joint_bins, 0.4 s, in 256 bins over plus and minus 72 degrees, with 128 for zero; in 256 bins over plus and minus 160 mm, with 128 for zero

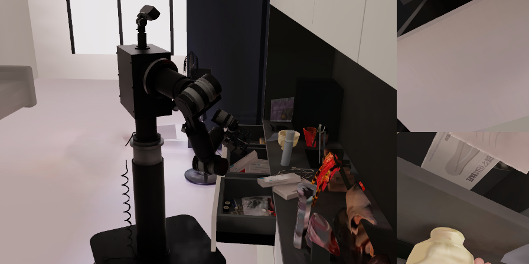R joints 114 -85 -109 -90 -144 -57 88, 494 -63 21, 65 -54 -53, -70 -70 -15, 109, tips -110 -44 143, -156 -168 133, -130 -188 132, -103 -206 124. L joints -76 -66 -141 87 -68 -110 -1, 484 415 -83, 91 29 -30, 29 -96 -4, 114, tips -112 41 144, -161 174 130, -135 196 130, -109 215 121. Torso joints 71. Base. Camera -484 -1761 821, 36 87 -34, 92 -38 0

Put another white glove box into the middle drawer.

130 136 149 93 143 81 150 255 128 130 129 124 124 126 124 124 126 124 124 126 128 128 128 128 128 128 128 255 128 128 128 128 128 128 128 128 128 128 128 128 128 128 128 128
